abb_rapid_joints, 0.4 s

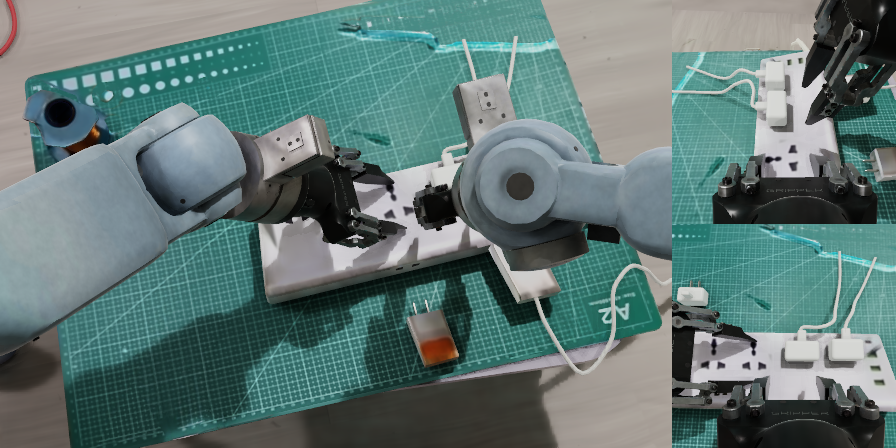R joints -7 50 -56 102 121 -22 68, 435 -116 83, 27 2 -96, 5 -100 0, 51. L joints -6 -64 77 -71 -47 10 27, 457 -61 48, 2 -63 -78, -100 -3 0, 50. Camera 137 65 1088, 29 -6 -96, -20 -98 0
T_ROB_R: MoveAbsJ [-7.3,50.0,-55.7,101.6,121.0,-22.0,67.6], vmax, fine, tool0;
T_ROB_R: g_MoveTo 50.7;
T_ROB_L: MoveAbsJ [-5.6,-63.9,77.1,-70.6,-47.1,10.0,27.2], vmax, fine, tool0;
T_ROB_L: g_MoveTo 49.9;

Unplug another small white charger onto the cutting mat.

T_ROB_R: MoveAbsJ [-4.2,51.3,-56.8,95.9,122.5,-23.8,64.4], vmax, fine, tool0;
T_ROB_R: g_MoveTo 51.0;
T_ROB_L: g_MoveTo 50.1;
